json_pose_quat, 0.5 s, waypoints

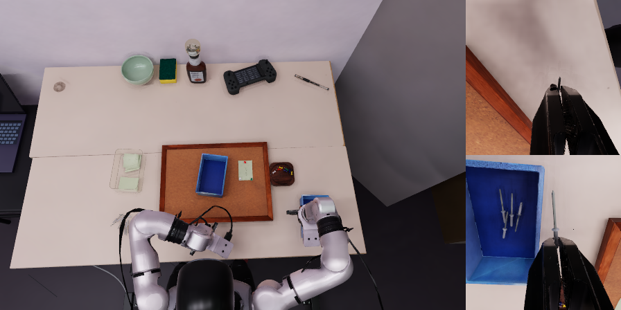R 230 -285 86, 1 1 -100, -4 100 1, 4. L 175 32 50, -1 1 -100, -89 45 1, 2. Camera 67 -46 1130, 35 -2 -94, -3 -100 1
{"right": {"position": [0.230, -0.285, 0.086], "rotation": [0.003, -0.018, 1.000, 0.006], "gripper": 0.004}, "left": {"position": [0.175, 0.032, 0.050], "rotation": [0.000, -0.524, 0.852, 0.006], "gripper": 0.002}}

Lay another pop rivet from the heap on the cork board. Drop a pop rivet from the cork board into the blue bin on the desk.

{"right": {"position": [0.239, -0.352, 0.057], "rotation": [-0.002, 0.100, 0.995, -0.004], "gripper": 0.000}, "left": {"position": [0.158, -0.019, 0.021], "rotation": [0.000, -0.350, 0.937, 0.008], "gripper": 0.000}}
